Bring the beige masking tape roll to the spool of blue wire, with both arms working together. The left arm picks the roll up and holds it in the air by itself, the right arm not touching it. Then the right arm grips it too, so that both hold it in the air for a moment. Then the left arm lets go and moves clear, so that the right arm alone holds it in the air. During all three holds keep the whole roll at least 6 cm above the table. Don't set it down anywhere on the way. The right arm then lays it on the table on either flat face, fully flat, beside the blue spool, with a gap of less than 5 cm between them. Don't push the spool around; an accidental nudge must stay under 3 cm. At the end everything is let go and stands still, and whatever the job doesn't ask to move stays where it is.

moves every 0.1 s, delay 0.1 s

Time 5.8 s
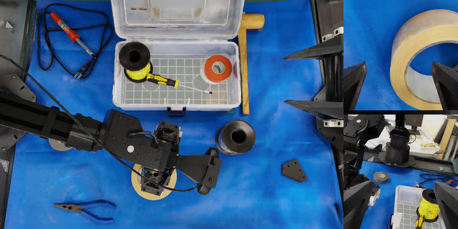C578 R544595283400497501501483599063 L493661256501600500472500404063

L493518502501500504500
L493515502501500504500
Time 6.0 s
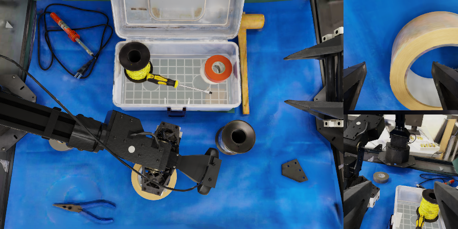C578 R544595283400497501501483599063 L493662256501600500472500404063

L493511502501500503500
L494510502501500503500
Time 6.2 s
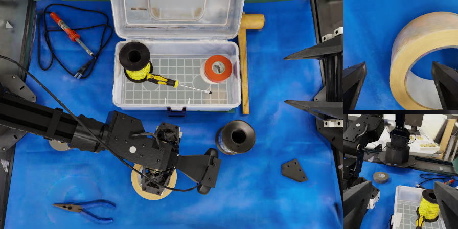C578 R544595283400497501501483599063 L493663256500600500472500404063

L493510502501500503500
L494510502501500503460
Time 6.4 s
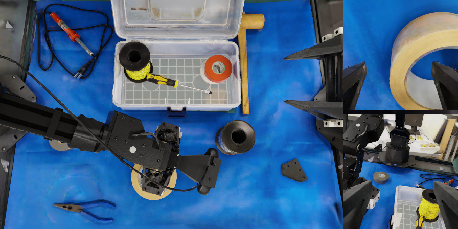C578 R544595283400497501501483599063 L493664256500600500472500404063

L494508502501500503460
L496505501501500502460
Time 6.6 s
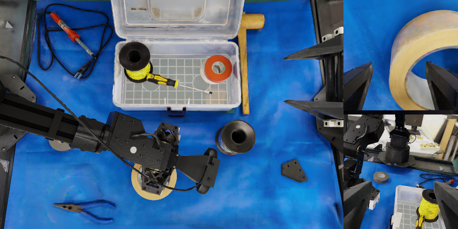C578 R544595283400497501501483599063 L492665256499600501472500404030

L498503500500500501470
L499502501500500500481
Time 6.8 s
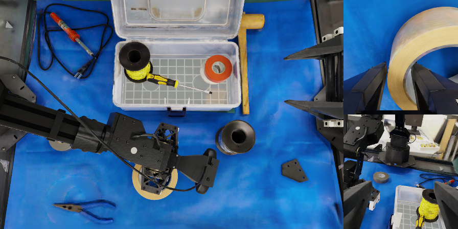C578 R544595283400497501501483599063 L492665256498600501472501404019

L499501500500500501482
L499501500500500500482
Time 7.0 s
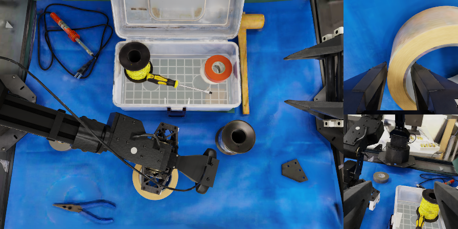C578 R544595283400497501501483599063 L492665256498600501472501404019

L499501500500500500482
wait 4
L498501500
L499501500
hold
L499490501
L499480501499500499490
L498466503496499493490
L501452505493499485490
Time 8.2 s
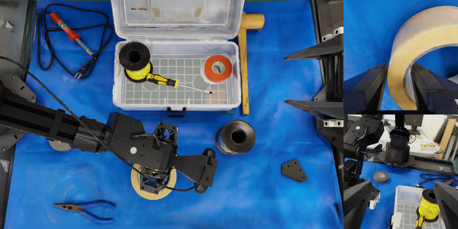C578 R544595283400497501501483599063 L491664256497600501472500404019

L504456505493499484490
L504460509493498482490
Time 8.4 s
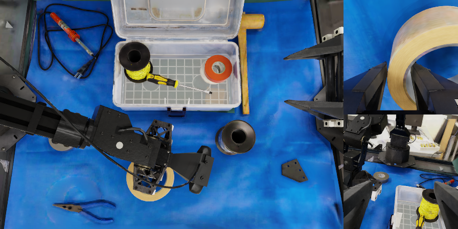C578 R544595283400497501501483599063 L490656256506600496472498404019

L503463511492498480490
L503460512492498476490
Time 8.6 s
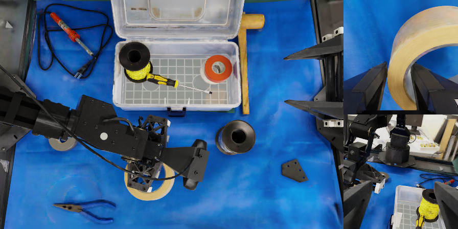C578 R544595283400497501501483599063 L489652257515599492472497404019

L502460514492498475490
R499502497 L502462515493497475490
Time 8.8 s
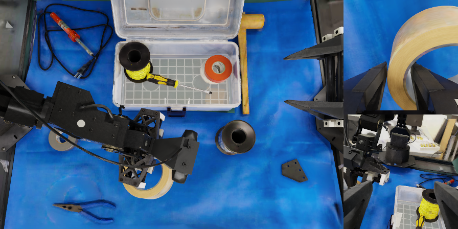C578 R544595283400497501501483599063 L489647259528595488473496404019

R497504495500498500500 L502464515494496475490
R494510487498495500500 L502467515495496475490
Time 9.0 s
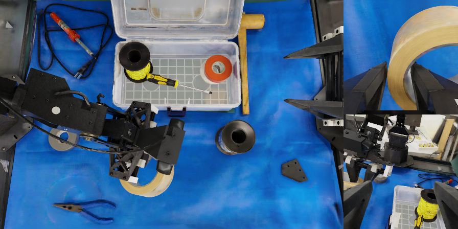C578 R544595283400497501502483598063 L488644260538591485473496404019

R491514483498494500500 L503467516495495475490
R488519477498492499500 L504469517496495475490
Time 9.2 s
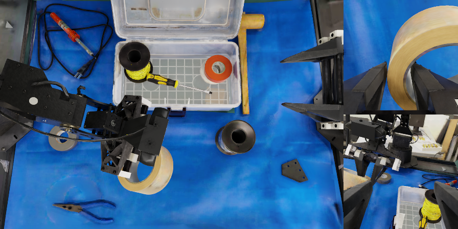C578 R543597281400497499499484599063 L488639262550585484474496403019

R486522474498492499500 L505471517497494475490
R485523472498493499500 L506473518497493475490
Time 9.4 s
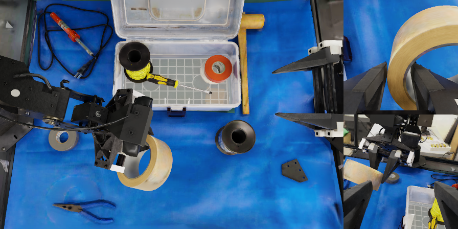C578 R540601277400498493494486599063 L488635265564575483477498403019

R485523472498493500500 L507475517498493475490
R485522472497494500500 L509476517498492475490
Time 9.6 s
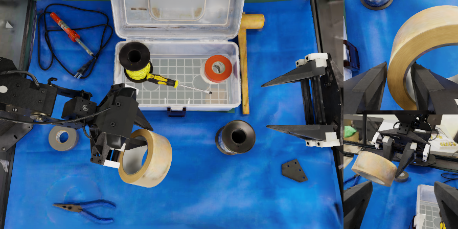C578 R538604273400498490491487599063 L488633267572568484479499402019

R484522474497495500500 L509478517499491476490
R483520473496496500500 L511479516499491476490
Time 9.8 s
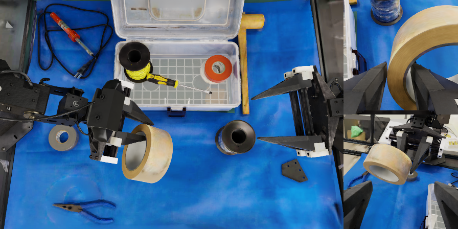C578 R534610268401499487487489599063 L489629270583555487484501401019

R482517473496497500500 L512480515499491476490
R481513474495499500500 L514482512500491477490
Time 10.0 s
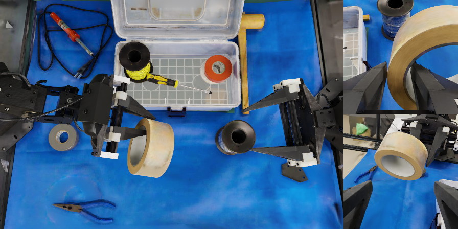C578 R532614264401500486486490598063 L491627272588546491489502401019

R481509478495501501500 L514488509500492480490
R485505482496501502500 L511492504500494485490
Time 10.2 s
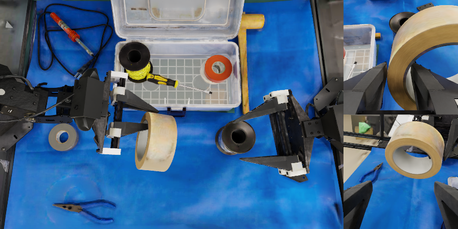C578 R528617260401501486486493599063 L493625274594534496495502400019

R486501486496502502500 L511493503500495486490
R487499489496502502500 L511495503500495488490
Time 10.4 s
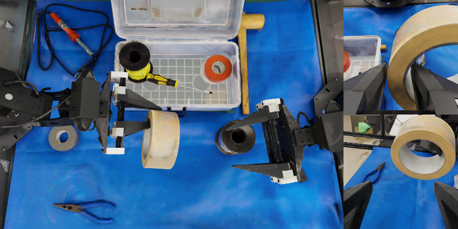C578 R525619258401501487487495599063 L495624275597526499499503400019

R489497491497502502500 L511495502500496489490
R491496492497502502500 L509495501500497490490
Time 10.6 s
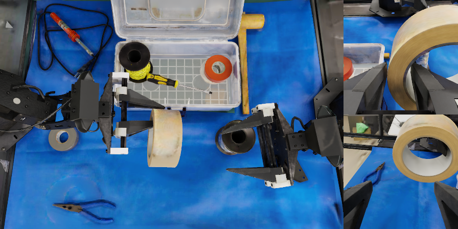C578 R523621257401502489489497599063 L496624276598520502502503400019

R493494493497502502500 L508496501500497492490
R494493494498501502500 L509494501499497492490
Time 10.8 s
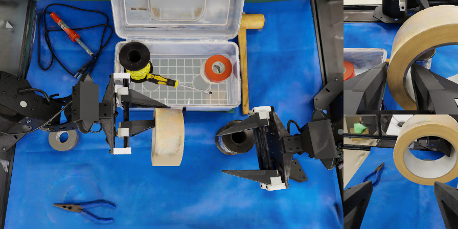C578 R522621256400502490490498600063 L497624276599515504504503400019

R495493496498501502500 L510495501499497491490
R495492496498501502500 L512493500499497490490
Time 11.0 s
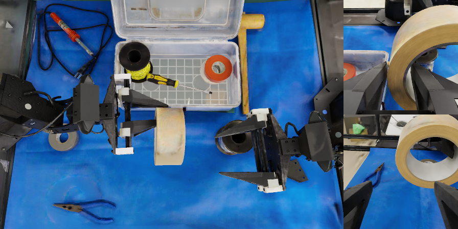C578 R520622255400502492492500600063 L498624277599511507506502400019

R496492496498501503500 L513492499499498490490
R498491495 L510491498500499492490
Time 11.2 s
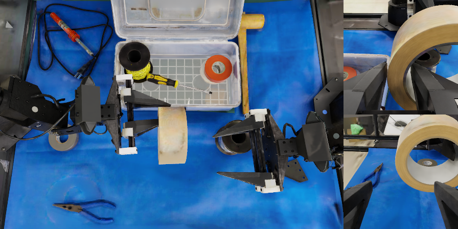C578 R520622255400502493493500600063 L499625277599508508508502400019

R500491496 L507492498500500495490
R500491497 L505492497500500496490
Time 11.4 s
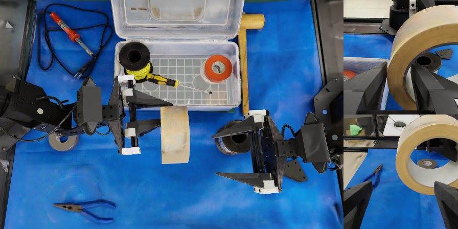C578 R519622255400502493493501600063 L500624277599505509509502400019

R500491496 L505492497500500497490
R500491496 L505492497
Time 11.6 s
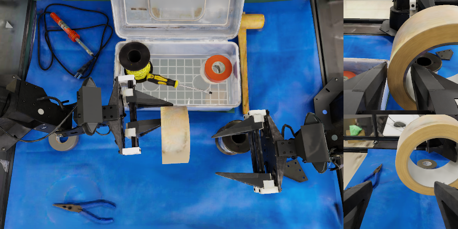C578 R519622255400501493493501600063 L500624277599505509509501400019

R501492497 L504493498
R501494498 L503495499
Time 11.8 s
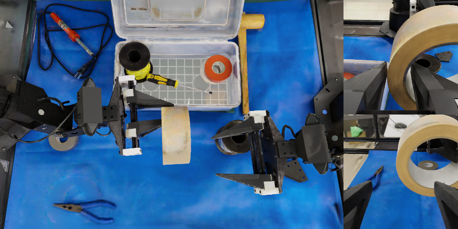C578 R519621255400501493493501600063 L501624277600504509509501400019

R500495499 L502496499
R500498500 L501498499
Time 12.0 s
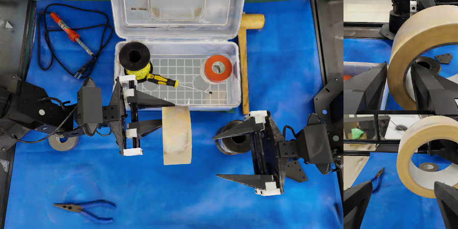C578 R519620254400500493493501600063 L501623277600503509509501400019

L501498499
hold
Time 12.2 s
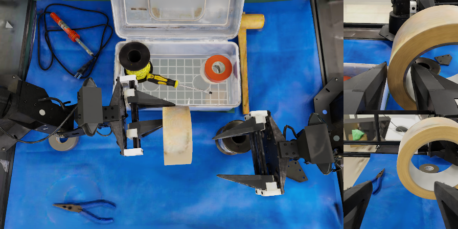C578 R519620254400499493493501600063 L501622277600502509509501400019

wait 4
R493501500
R486502500
R476504500500499499495
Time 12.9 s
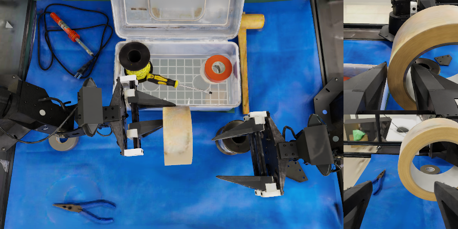C578 R518619253400499492492500600063 L501622277600502509509501400019

R472504501500499499495
R478504502
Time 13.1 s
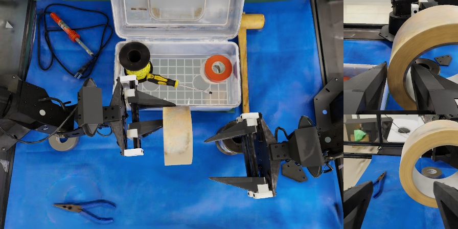C578 R513620253400499491491500600059 L501622277600502509509501400019

R481502501
R483502501
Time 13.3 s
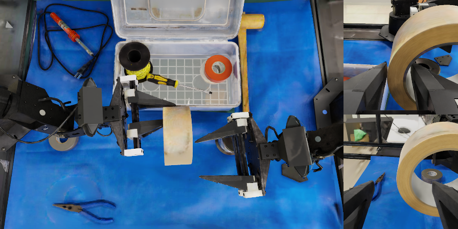C578 R510620253400499490490499600059 L501622277600502509509501400019

R483502501499502499500
R486503502
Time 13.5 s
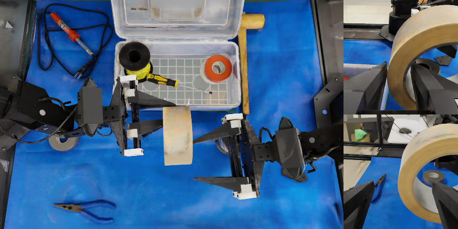C578 R507620252400499490490500600059 L501622277600502509509501400019

R488502502
R492502502
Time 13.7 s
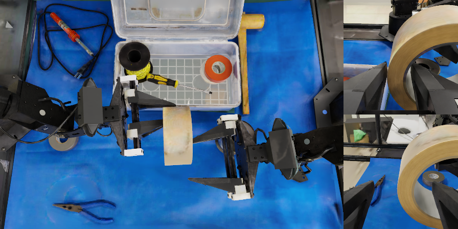C578 R505620252400499491491500600059 L501622276600502509509501400019

R492501504499502499495
R491500503499502499495
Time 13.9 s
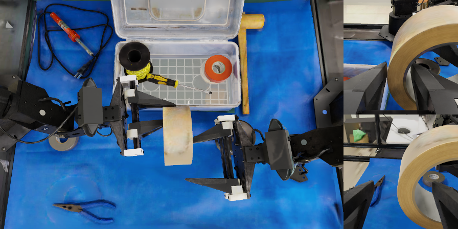C578 R504621252400499491491500600057 L501622276600502509509501400019

R490501503
R491501503
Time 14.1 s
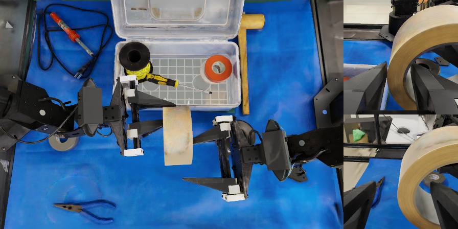C578 R503620252400500491491501600055 L501622276600502509509501400019

R494501504
R497501503
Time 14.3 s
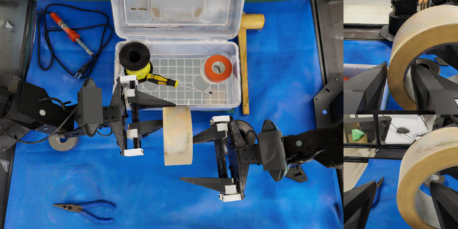C578 R502621252400500492492501600055 L501622276600502509509501400019

R498500504
R498501504
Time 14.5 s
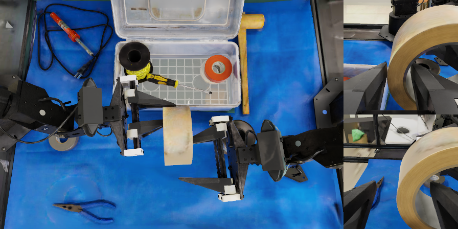C578 R502621252400500492492501600055 L501622276600502509509501400019

R499500503500501500460
R499500502500500500460
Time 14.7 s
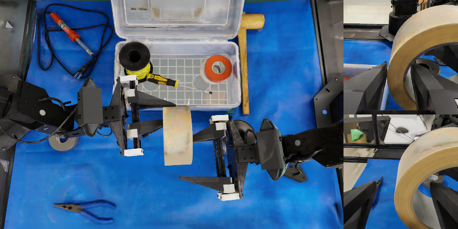C578 R501621253400500493493501600041 L501622276600502509509501400019

R500501500500500500460
R500500500500500500478
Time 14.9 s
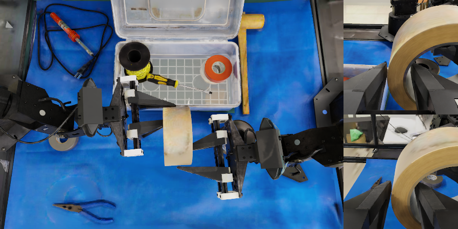C578 R501621253400500493493501600021 L501622276600502509509501400019

R500500499500500500480
R500500500500500500480
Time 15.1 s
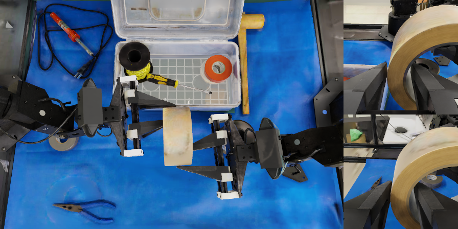C578 R501621253400500493493501600021 L501622276600502509509501400019

R500500499500500500480
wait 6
L500501500500500500518
L500501501500500500518
L500500500500500500515
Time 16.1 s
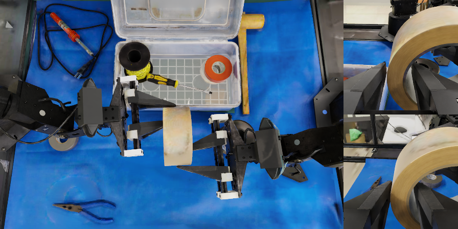C578 R501621253400501493493501600021 L502622276600502509509501400027

R500498500 L499502500
R501498499
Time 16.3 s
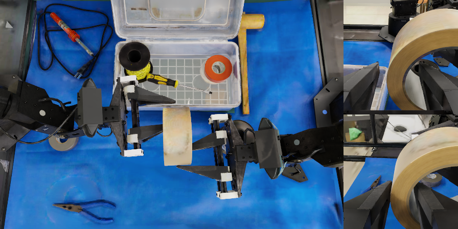C578 R501621253400501493493501600021 L502622276600502509509501400036

R500498499
R500497500
R500498500 L492500500500501500505
L484501500500501500505
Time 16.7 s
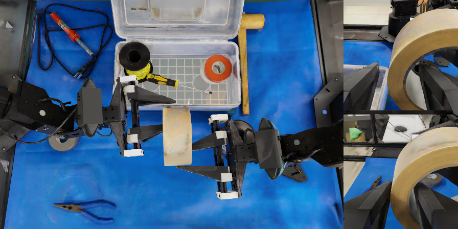C578 R501621253400501493493501600021 L501622276600502509509501400037

L471499499500502501513
L462496498500503500511
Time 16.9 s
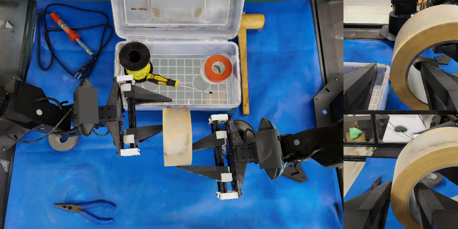C578 R501621253400501493493500600021 L499622277600502509509501400042

L466497496500503500507
L464496497500506500514
